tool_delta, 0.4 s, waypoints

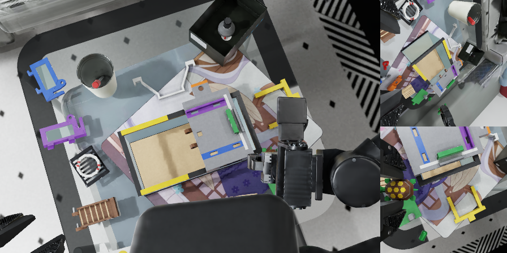R 171 984 142, 1 97 25, 100 0 -3, 33. L -259 908 11, 63 52 58, 78 -49 -39, 82. Camera 1174, 0 98 21, 100 0 0

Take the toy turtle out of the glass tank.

R534582634494501515467 L500500500
